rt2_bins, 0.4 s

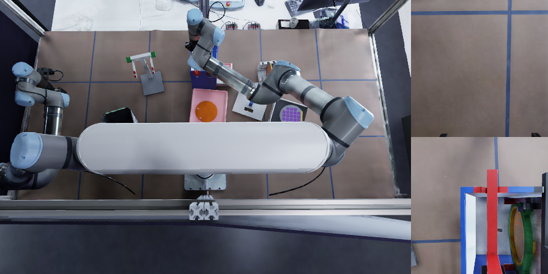R 645 33 293, -1 0 -100, -5 -100 0, 14. L 407 855 233, -7 3 -100, 0 -100 -3, 88. Camera -141 -15 1607, 21 1 -98, -1 -100 -1

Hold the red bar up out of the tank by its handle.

0 128 128 132 128 128 128 255 128 128 128 128 128 128 0
